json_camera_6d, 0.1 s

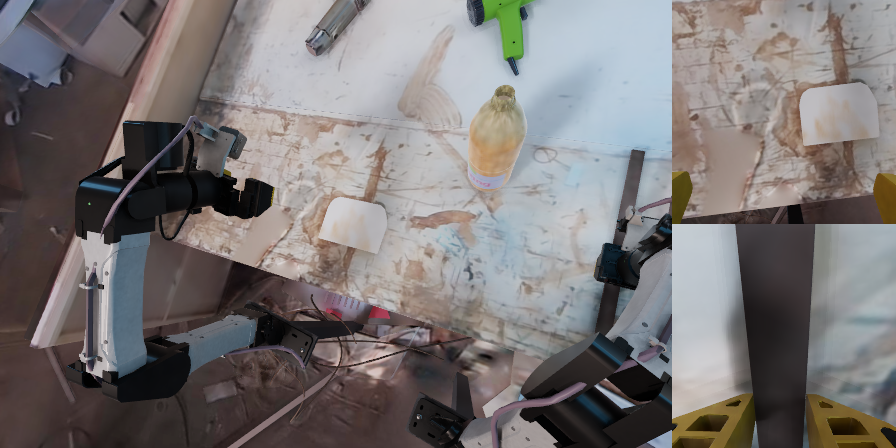R 526 93 686, 31 23 92, 90 22 -36, 23. L -164 -74 660, 48 -19 86, 85 33 -40, 94. Camera 833, -31 -24 -92
{"right": {"position": [0.526, 0.093, 0.686], "rotation": [0.287, -0.948, 0.135, 0.905, 0.222, -0.364], "gripper": 0.023}, "left": {"position": [-0.164, -0.074, 0.660], "rotation": [0.209, -0.924, -0.319, 0.854, 0.331, -0.401], "gripper": 0.094}}

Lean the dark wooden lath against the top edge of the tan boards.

{"right": {"position": [0.525, 0.092, 0.682], "rotation": [0.287, -0.948, 0.135, 0.905, 0.222, -0.364], "gripper": 0.000}, "left": {"position": [-0.164, -0.074, 0.660], "rotation": [0.209, -0.924, -0.319, 0.854, 0.332, -0.401], "gripper": 0.091}}
